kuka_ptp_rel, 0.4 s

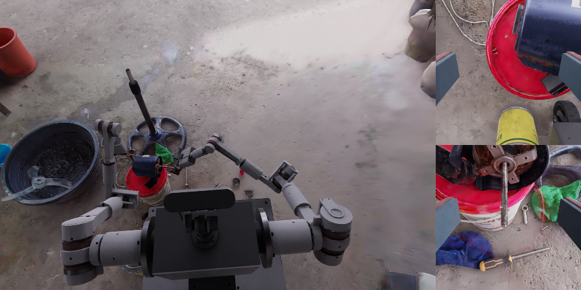R joints 148 -96 -142 -72 57 71 -22, 464 191 343, 17 67 -73, 98 -21 3, 78. L joints -121 -87 102 -115 -12 143 -19, 473 415 400, 2 2 -100, 2 -100 -2, 78. Camera -132 -42 1502, 51 -1 -86, -6 -100 -2

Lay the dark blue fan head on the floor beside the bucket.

R: PTP_REL {A1 0.50, A2 -0.08, A3 -0.83, A4 0.74, A5 1.22, A6 -1.03, A7 -0.80}
